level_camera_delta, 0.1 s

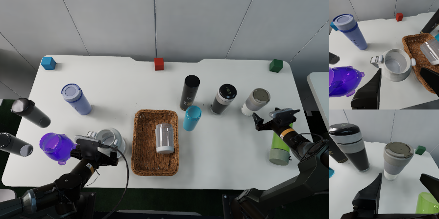R 465 800 359, -18 49 85, 97 -4 23, 97. L -217 758 194, 13 70 70, 98 2 -20, 97. Camera 923, 2 91 42, 100 -2 0

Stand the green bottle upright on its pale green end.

R507495484489519493501 L499475490498497499501
